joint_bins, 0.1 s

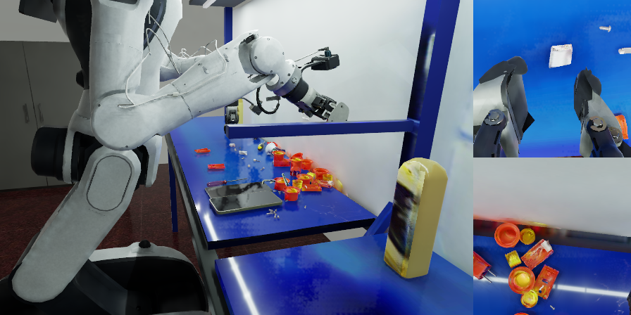R joints -89 -73 91 -126 -75 2 64, 460 -259 190, 81 8 -59, 12 -99 3, 120. L joints 61 -47 -48 -104 42 32 -87, 345 245 48, 4 -1 -100, -12 -99 0, 34. Camera 29 -947 324, 26 92 -29, 96 -27 1

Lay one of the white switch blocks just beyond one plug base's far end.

128 128 128 128 128 128 128 255 127 128 130 129 128 128 128 72
